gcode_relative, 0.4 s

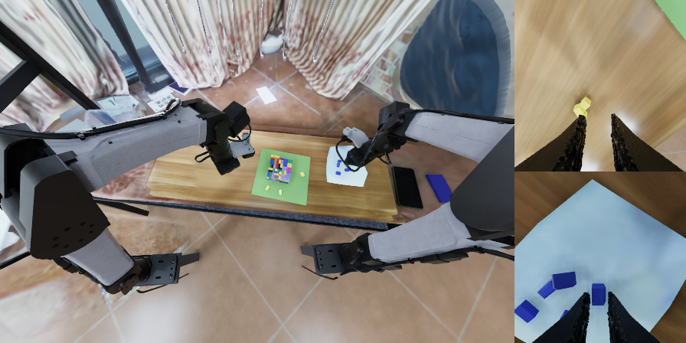R 320 -397 21, 13 7 -99, 49 -87 0, 18. L 300 59 50, 2 -1 -100, -89 -46 -2, 24. Camera 60 -23 555, 40 -4 -92, -5 -100 2

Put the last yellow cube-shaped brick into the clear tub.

T1 G91 G1 X0.0 Y0.0 Z0.0 A0.0 B0.0 C0.0 S18.9
T2 G91 G1 X4.4 Y-2.8 Z-5.1 A0.0 B0.3 C-16.4 S25.0
